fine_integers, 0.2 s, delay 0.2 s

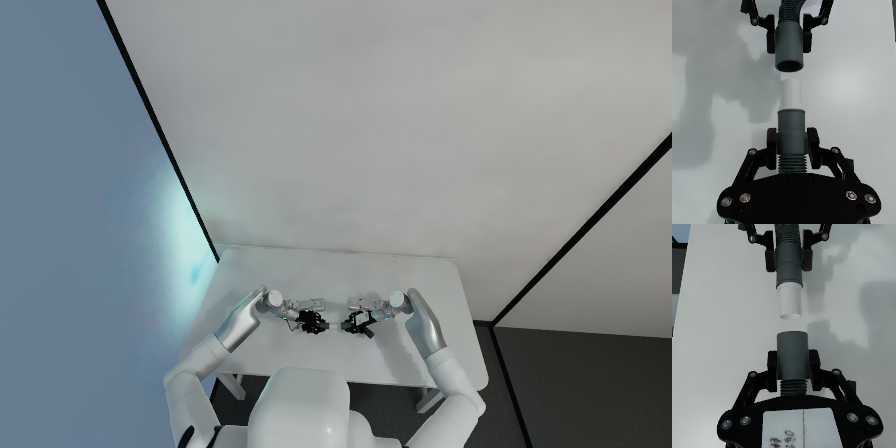R 439 -80 96, -7 70 -71, 100 9 0, 27. L 429 27 98, 7 -71 -70, -100 -9 0, 27. Camera -50 -40 1170, 69 4 -72, 8 -100 3
43919,-7990,9575,-16656,-18255,-6887,2719,42867,2721,9809,18482,-16858,7728,2702

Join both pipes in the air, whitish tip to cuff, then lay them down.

43837,-7502,9570,-16700,-18236,-6916,0,42848,2699,9720,18483,-16889,7723,0
